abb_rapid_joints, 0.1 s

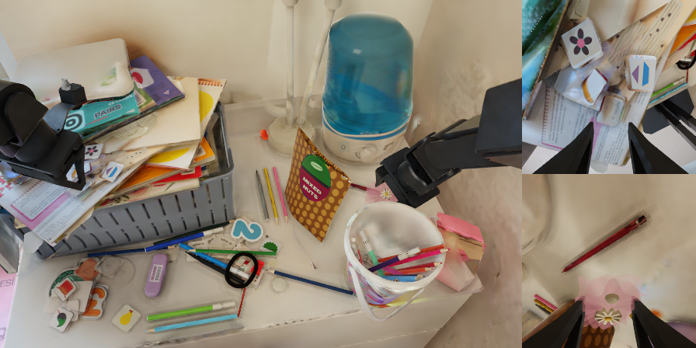R joints 81 164 -14 -64 132 -17 13, 575 -250 67, 29 18 -94, -87 -37 -34, 44. L joints 98 -43 -109 68 104 -8 -72, 562 294 248, 9 -14 -99, -51 -86 8, 34. Camera 114 82 765, 62 -11 -78, -17 -98 0
T_ROB_R: MoveAbsJ [81.4,163.6,-14.2,-63.6,132.1,-17.2,12.5], vmax, fine, tool0;
T_ROB_R: g_MoveTo 44.4;
T_ROB_L: MoveAbsJ [98.3,-42.6,-109.3,67.7,103.9,-8.2,-72.0], vmax, fine, tool0;
T_ROB_L: g_MoveTo 34.3;

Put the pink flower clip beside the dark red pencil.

T_ROB_R: MoveAbsJ [83.3,166.0,-11.3,-62.4,130.4,-14.6,13.3], vmax, fine, tool0;
T_ROB_R: g_MoveTo 38.7;
T_ROB_L: MoveAbsJ [99.5,-42.3,-111.2,68.0,105.4,-8.4,-70.6], vmax, fine, tool0;
T_ROB_L: g_MoveTo 34.2;
